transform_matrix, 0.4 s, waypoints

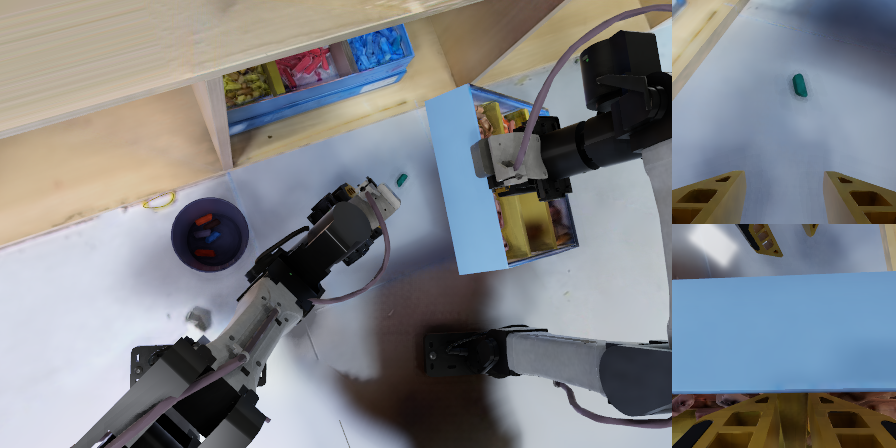R 264 -165 214, -6 39 -92, 99 17 0, 12. L 243 -21 62, 53 -59 -61, -75 -67 0, 39. Camera 129 157 794, 11 -18 -98, -2 -98 18
right matrix: -0.154 0.986 -0.061 0.264 0.907 0.165 0.388 -0.165 0.393 0.005 -0.919 0.214; gripper: 0.012
left matrix: 0.406 -0.746 0.528 0.243 -0.451 -0.666 -0.594 -0.021 0.795 0.003 -0.607 0.062; gripper: 0.039

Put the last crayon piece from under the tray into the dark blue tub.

right matrix: -0.152 0.986 -0.072 0.263 0.907 0.168 0.386 -0.165 0.393 -0.006 -0.920 0.214; gripper: 0.000
left matrix: 0.442 -0.711 0.548 0.275 -0.412 -0.703 -0.580 -0.080 0.797 0.031 -0.603 0.034; gripper: 0.040
